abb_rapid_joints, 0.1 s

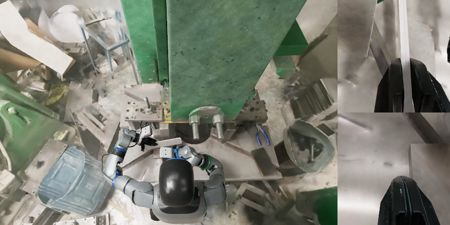R joints -48 -15 38 -40 11 87 47, 191 66 43, 3 70 -71, 100 -3 0, 0. L joints -51 66 -37 8 -41 32 -78, 272 103 65, -8 -83 -56, -95 -10 29, 7. Camera -84 21 1053, 48 1 -88, -3 -100 -2
T_ROB_R: MoveAbsJ [-47.6,-15.5,37.9,-39.7,11.2,87.2,46.8], vmax, fine, tool0;
T_ROB_R: g_MoveTo 0.0;
T_ROB_L: MoveAbsJ [-51.5,65.6,-36.9,7.9,-41.4,32.2,-78.0], vmax, fine, tool0;
T_ROB_L: g_MoveTo 7.4;

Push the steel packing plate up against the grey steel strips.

T_ROB_R: MoveAbsJ [-47.0,-15.8,38.1,-39.7,11.9,86.0,47.2], vmax, fine, tool0;
T_ROB_L: MoveAbsJ [-51.8,64.8,-37.8,7.6,-35.4,24.1,-76.7], vmax, fine, tool0;
T_ROB_L: g_MoveTo 0.0;
